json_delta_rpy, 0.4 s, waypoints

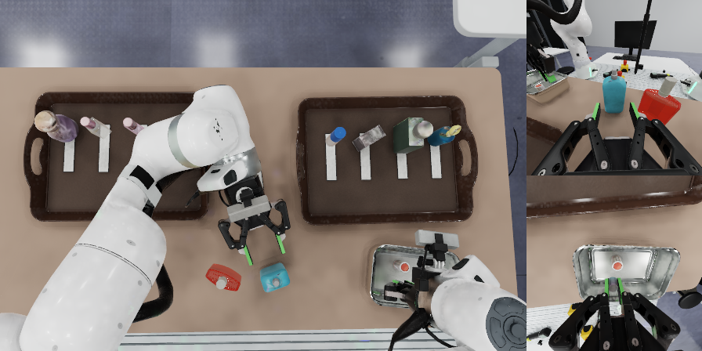R 313 -299 53, 1 1 -100, -8 -100 -1, 21. L 383 -13 72, -91 -32 -26, -33 94 -1, 65. Camera 465 13 854, 10 -3 -99, 0 -100 3

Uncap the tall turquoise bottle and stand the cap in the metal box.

{"right": {"position": {"x": 0.0, "y": -8.0, "z": -12.0}, "rotation": {"roll": -0.5, "pitch": 0.0, "yaw": -0.5}, "grip": 0.00}, "left": {"position": {"x": 0.2, "y": 0.4, "z": 0.8}, "rotation": {"roll": 0.3, "pitch": -0.1, "yaw": -0.5}}}
